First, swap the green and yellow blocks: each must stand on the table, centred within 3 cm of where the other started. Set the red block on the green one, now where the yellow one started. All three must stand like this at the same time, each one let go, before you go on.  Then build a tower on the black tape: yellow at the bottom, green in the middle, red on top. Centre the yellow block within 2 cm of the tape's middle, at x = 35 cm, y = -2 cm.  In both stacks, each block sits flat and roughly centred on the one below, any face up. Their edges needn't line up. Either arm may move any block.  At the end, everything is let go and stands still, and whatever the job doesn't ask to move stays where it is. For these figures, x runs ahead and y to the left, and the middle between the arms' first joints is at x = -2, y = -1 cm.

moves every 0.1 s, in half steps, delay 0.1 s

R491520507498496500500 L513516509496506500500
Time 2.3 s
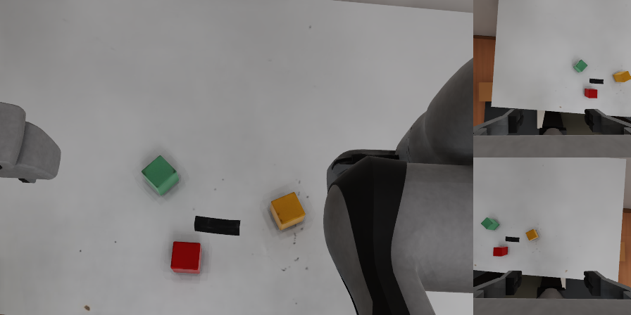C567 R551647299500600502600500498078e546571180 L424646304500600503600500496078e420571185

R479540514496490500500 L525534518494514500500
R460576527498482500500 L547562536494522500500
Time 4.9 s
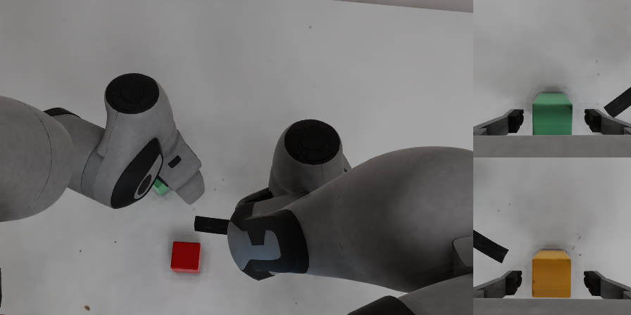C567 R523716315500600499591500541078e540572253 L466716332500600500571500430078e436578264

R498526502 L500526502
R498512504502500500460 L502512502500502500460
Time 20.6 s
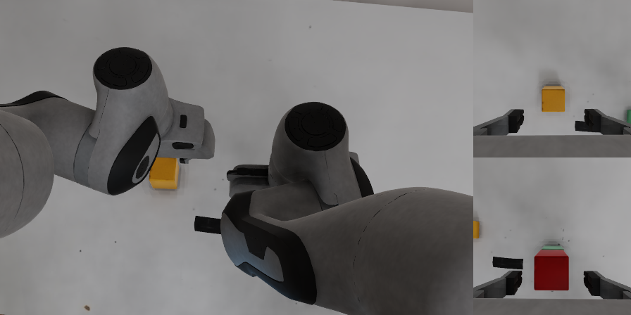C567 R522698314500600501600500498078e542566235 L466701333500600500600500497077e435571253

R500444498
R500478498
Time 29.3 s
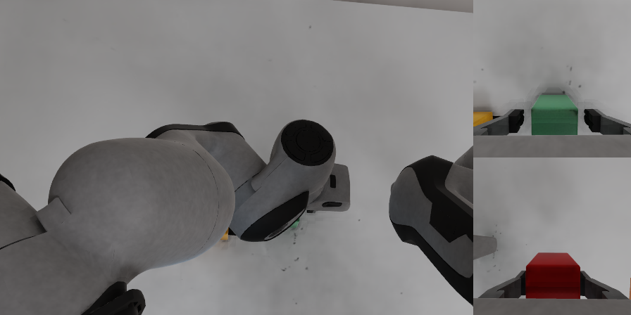C567 R581686307500600500600500497047e552563219 L523718316500600499600500497077e460586262

L502512504500498500460
L502504504500498500460
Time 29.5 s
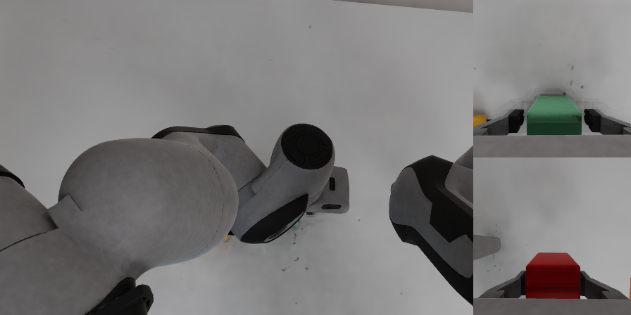C567 R581686307500600500600500497047e552563219 L523720316500600500600500497070e461587262

L502502504500500500460
L500502502500500500460
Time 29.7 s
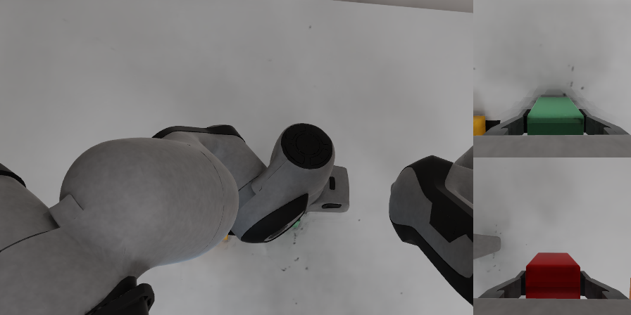C567 R581686307500600500600500497047e552563219 L523720316500600500600500497047e461587263

L500502502500500500460
L502502502500500500460
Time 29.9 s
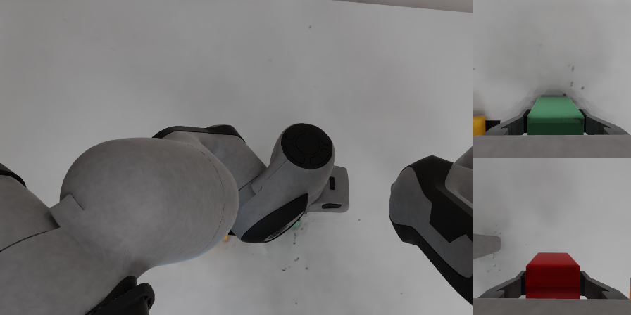C567 R581686307500600500600500497047e552563219 L523720316500600500600500497047e461587263

L502482500
L500462500
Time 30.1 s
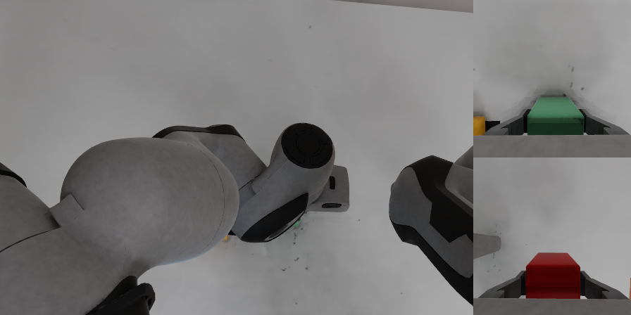C567 R581686307500600500600500497047e552563219 L523720316500600500600500497047e461587262

L473432494
L449418488
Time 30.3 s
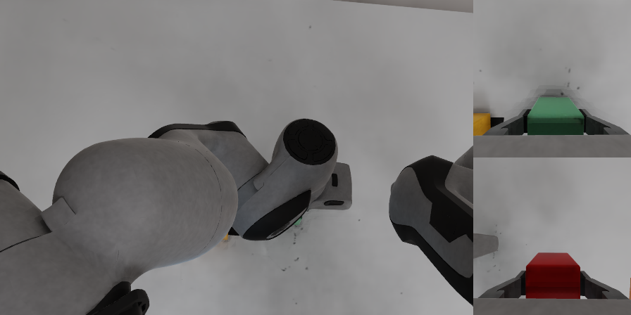C567 R581686307500600500600500497047e552563219 L523716316500600500600500497047e459584260

L412430479
L398446476
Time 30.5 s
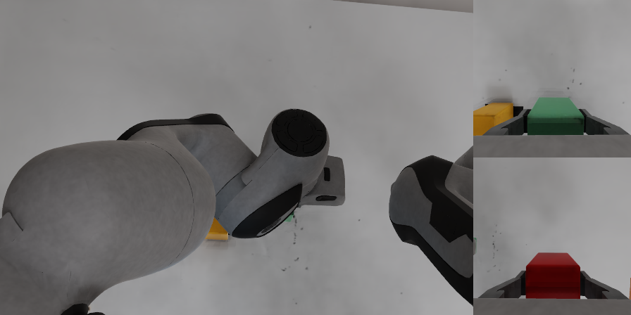C567 R581686307500600500600500497047e552563219 L517707315499600500600501497047e454579256

L396464474
L404466477
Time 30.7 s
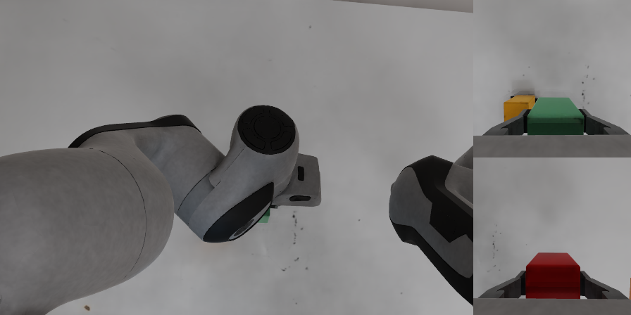C567 R581686307500600500600500497047e552563219 L506703313499600499600501497047e447573250

L426476482
L445482486
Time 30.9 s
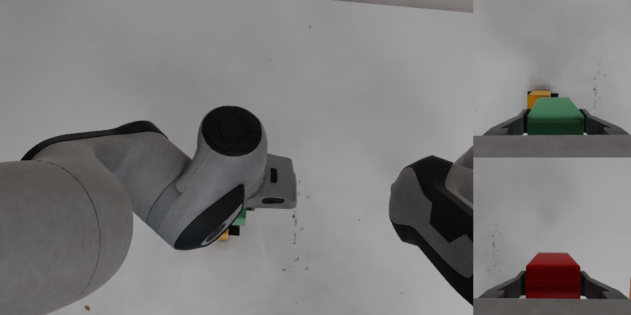C567 R581686307500600500600500497047e552563219 L496700311499600499600501497047e442570246

L477492494
L494496496
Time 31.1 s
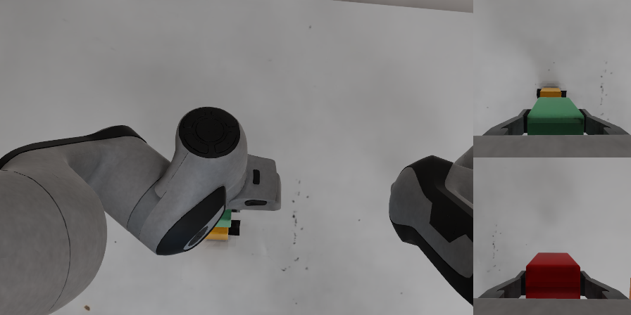C567 R581686307500600500600500497047e552563219 L492698310500600499600500497047e439568243

hold
hold
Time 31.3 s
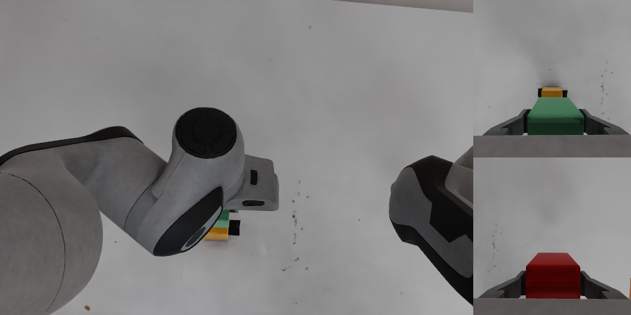C567 R581686307500600500600500497047e552563219 L491698310500600500600500497047e439568243

hold
L496520504
L491542511500504500490
L491552511
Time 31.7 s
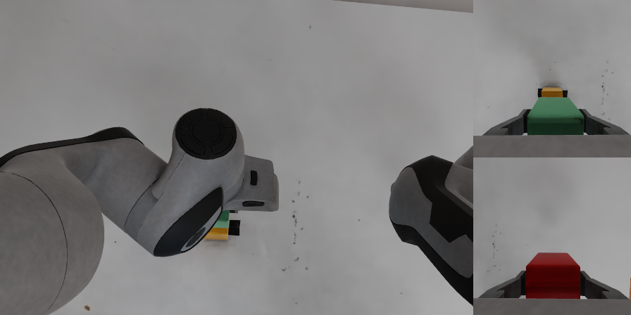C567 R581686307500600500600500497047e552563219 L491700310500600499600500497047e440569244

L497542508
L502518502
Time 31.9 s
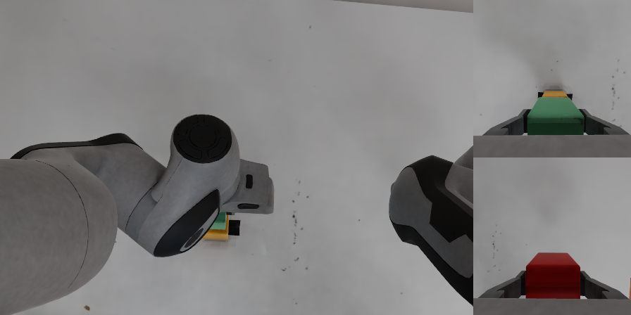C567 R581686307500600500600500497047e552563219 L490706311500600499600500496047e442571248

L500510500
L500504500502500500532
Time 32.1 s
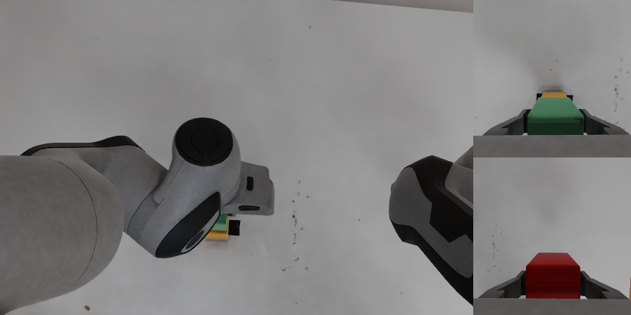C567 R581686307500600500600500497047e552563219 L490707311500600499600500495047e443572250

L500502502502500500532
L498500500500500500531
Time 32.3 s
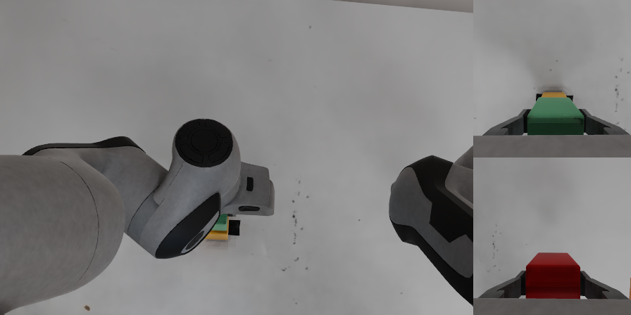C567 R581686307500600500600500497047e552563219 L491708311500600500600500495057e443572250

L498502500500500500511
hold
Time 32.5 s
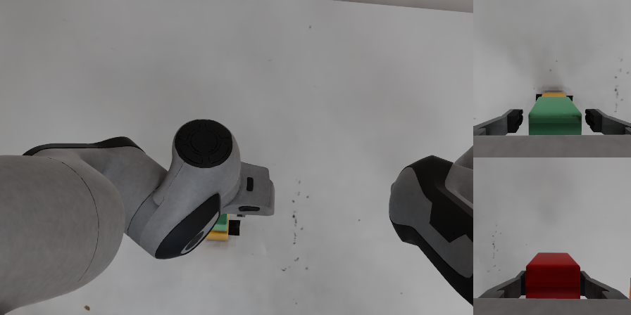C567 R581686307500600500600500497047e552563219 L491708311500600500600500495080e443572250

hold
hold
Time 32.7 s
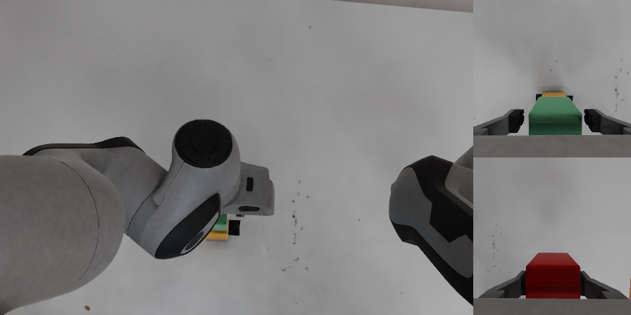C567 R581686307500600500600500497047e552563219 L491708311500600500600500495077e443572250

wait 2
R476500500 L500476500
R454500502 L500450500
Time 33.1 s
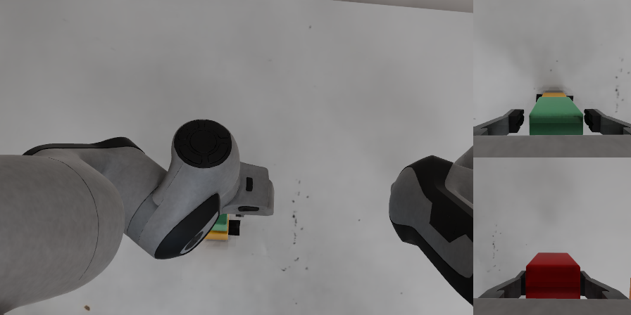C567 R581686307500600500600500497047e552563218 L490708311500600500600500495077e442571249

R410500503 L479420514
R388500505 L458410525
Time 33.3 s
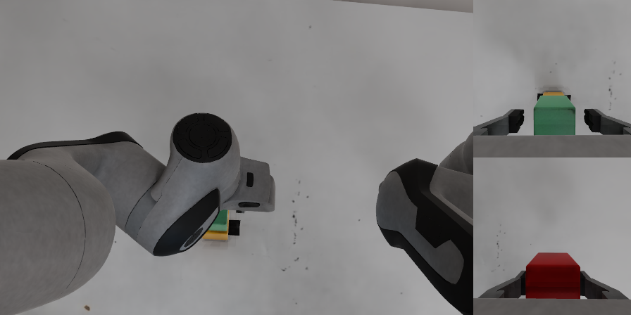C567 R575686307500600500600500497047e551563217 L490701312500600500600500495077e440569246

R370500504 L422450554
R372500504 L403490570
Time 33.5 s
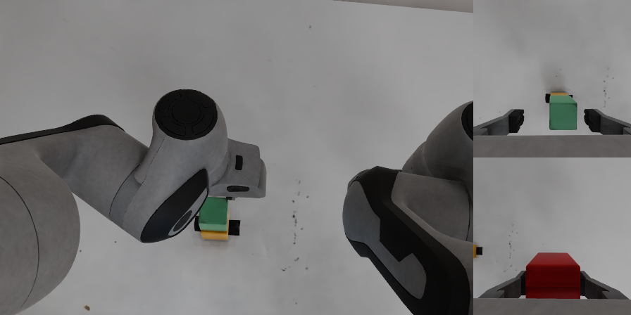C567 R562686308500600500600500497047e549563216 L484693316500600501600500495077e435567241

R372500506 L394522579
R372500506 L400522578
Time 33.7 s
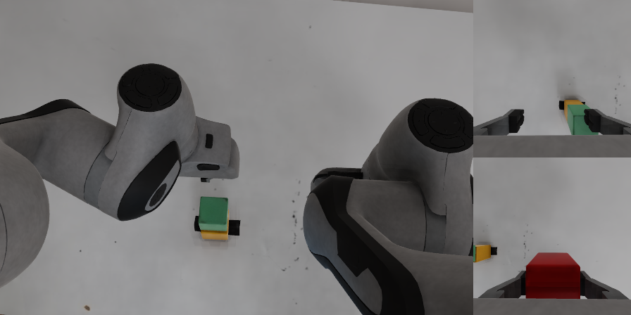C567 R549686308500600500600500497047e547563215 L473693324500600500600500496077e433567243

R370500506 L409514573
R370502508 L409516573
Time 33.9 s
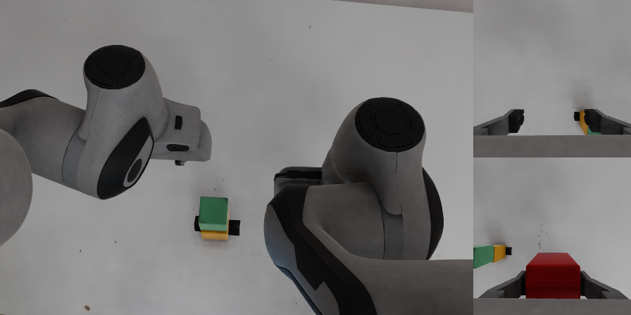C567 R535686308500600500600500497047e545563216 L462695332500600500600500496077e432569248

R370502508500502500490 L430514558
R370502508 L449510542
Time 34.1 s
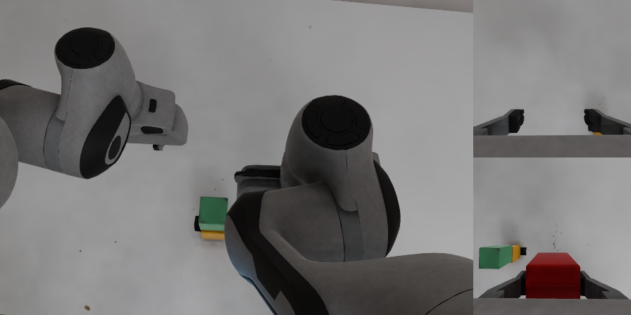C567 R522686309500600500600500497047e543563218 L453697339500600500600500496077e431570252

R376500508 L483502517
R380500507 L496498504
